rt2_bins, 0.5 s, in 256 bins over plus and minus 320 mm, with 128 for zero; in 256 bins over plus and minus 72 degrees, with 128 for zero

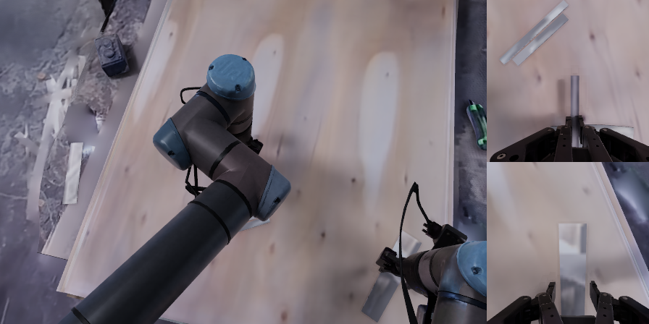R 492 -290 127, 0 1 -100, -39 -92 -1, 54. L 694 112 137, 0 0 -100, 22 97 0, 12. Camera 395 24 907, 34 8 -94, 22 -98 0

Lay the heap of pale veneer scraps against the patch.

0 128 128 126 128 128 128 97 91 123 120 128 128 66 254
